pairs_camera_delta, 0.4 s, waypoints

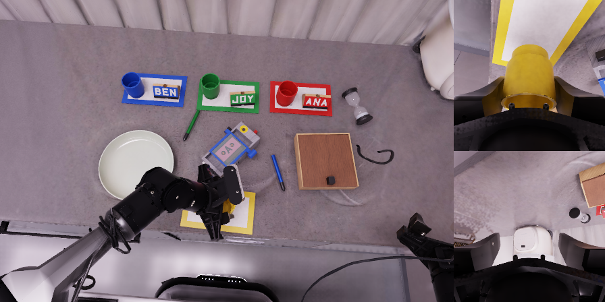R 403 157 553, 41 -38 83, -84 -50 19, 84. L -3 125 675, 46 27 85, -20 -90 39, 53. Camera 762, 1 -35 -94

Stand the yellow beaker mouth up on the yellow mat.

R: position x=+0 y=+0 z=+0 rotation rx=+0.1 ry=+0.0 rz=+0.0 grip=+1 | L: position x=+28 y=+8 z=+12 rotation rx=+2.3 ry=+0.7 rz=+3.1 grip=-41
